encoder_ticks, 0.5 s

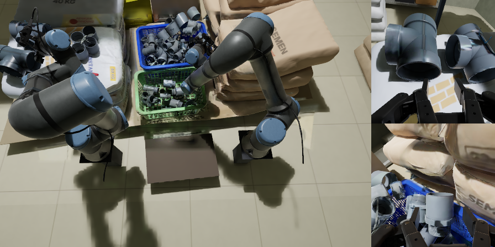R joints -42 -134 -111 2 35 82, 673 -192 223, 78 -35 -51, -57 -74 -36, 66. L joints -59 -75 -139 -8 115 -40, 404 642 473, 36 72 -60, 93 -26 25, 42. Camera -282 -25 1256, 36 -2 -93, -2 -100 1
1569,520,782,2075,2446,2978,66,1379,1200,464,1963,3357,1596,42

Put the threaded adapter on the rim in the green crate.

1523,452,844,2138,2469,2909,66,1379,1200,464,1963,3357,1596,42
